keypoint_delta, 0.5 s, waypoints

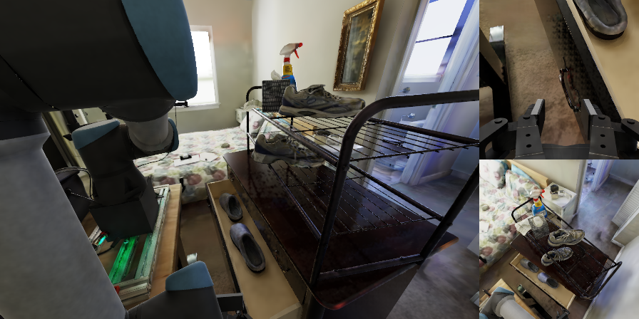R -58 600 231, 0 80 60, 100 -3 3, 35. Camera 442, -2 43 90, 100 5 0

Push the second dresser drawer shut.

R521506506530491518520490503
